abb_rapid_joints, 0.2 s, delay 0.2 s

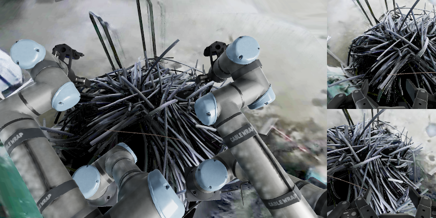R joints -65 -51 -120 -76 81 13, 360 -274 569, 41 2 -91, 17 -98 6, 77. L joints -52 -52 -119 -78 77 49, 369 293 572, 42 4 -91, -20 -97 -13, 78. Camera -129 -45 1164, 52 -3 -86, -5 -100 1
T_ROB_R: MoveAbsJ [-64.9,-51.1,-119.9,-76.2,81.0,12.6], vmax, fine, tool0;
T_ROB_R: g_MoveTo 77.5;
T_ROB_L: MoveAbsJ [-51.6,-52.4,-118.6,-77.7,76.9,48.9], vmax, fine, tool0;
T_ROB_L: g_MoveTo 77.7;

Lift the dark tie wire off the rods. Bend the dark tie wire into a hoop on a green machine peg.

T_ROB_R: MoveAbsJ [-61.9,-51.1,-123.7,-75.2,80.6,10.5], vmax, fine, tool0;
T_ROB_R: g_MoveTo 67.6;
T_ROB_L: MoveAbsJ [-55.2,-52.9,-123.0,-73.3,79.8,52.5], vmax, fine, tool0;
T_ROB_L: g_MoveTo 67.6;
